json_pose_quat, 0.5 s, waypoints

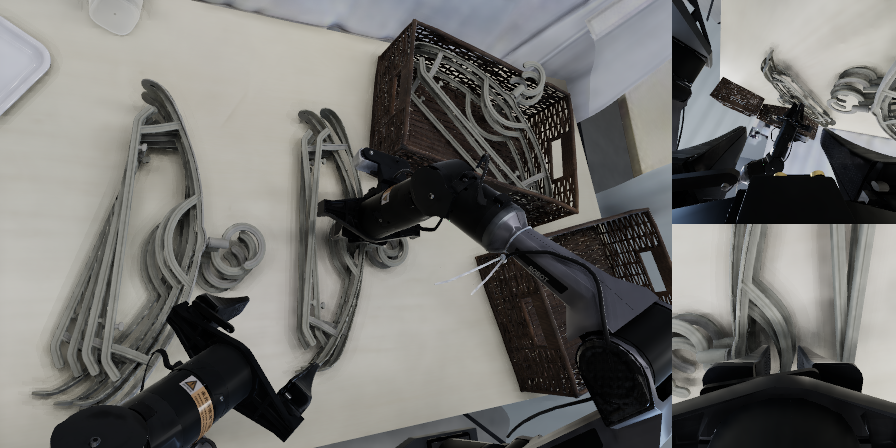R 350 -154 41, 1 6 -100, 15 99 6, 26. L 188 19 166, 37 -77 -52, 74 58 -35, 100. Camera 162 206 684, 26 -45 -85, -8 -89 45
{"right": {"position": [0.350, -0.154, 0.041], "rotation": [0.001, 0.077, 0.997, 0.032], "gripper": 0.026}, "left": {"position": [0.188, 0.019, 0.166], "rotation": [0.352, 0.302, 0.817, -0.342], "gripper": 0.100}}

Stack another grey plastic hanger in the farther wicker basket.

{"right": {"position": [0.350, -0.154, 0.053], "gripper": 0.000}, "left": {"position": [0.187, 0.019, 0.166]}}
